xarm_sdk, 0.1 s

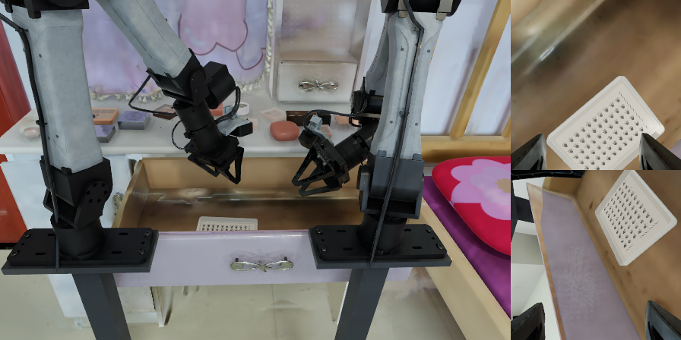R 170 -136 -4, -22 82 -52, 53 -34 -77, 67. L 229 19 -15, 15 -33 -93, -68 -72 15, 60. Camera -411 -3 413, 84 -5 -55, -5 -100 3
right.set_servo_cartesian([170.5, -136.0, -3.6, -123.9, -21.3, 28.8])
right.set_gripper_position(576)
left.set_servo_cartesian([229.4, 19.1, -15.4, 170.7, -19.4, -40.3])
left.set_gripper_position(516)

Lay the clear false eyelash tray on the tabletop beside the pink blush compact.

right.set_servo_cartesian([166.3, -122.8, -8.8, -117.9, -29.1, 29.2])
right.set_gripper_position(583)
left.set_servo_cartesian([219.4, 7.4, -32.9, 168.2, -19.7, -45.3])
left.set_gripper_position(517)
